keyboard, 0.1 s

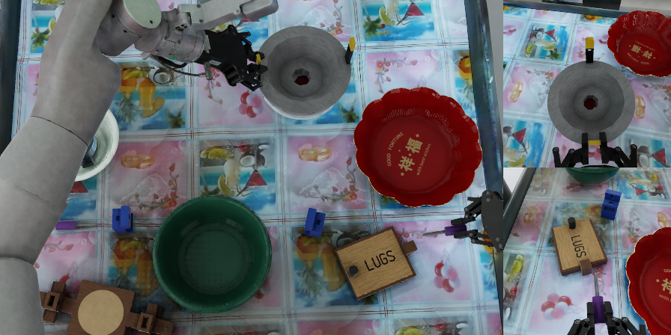R 322 1023 224, -75 65 -9, -14 -2 99, 13. L 8 946 464, 66 74 14, 21 0 -98, 14. Camera 1089, 0 95 30, 100 0 0

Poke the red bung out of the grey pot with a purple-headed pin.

R> d3 f10 s2 k1 e1 x13 L> x14
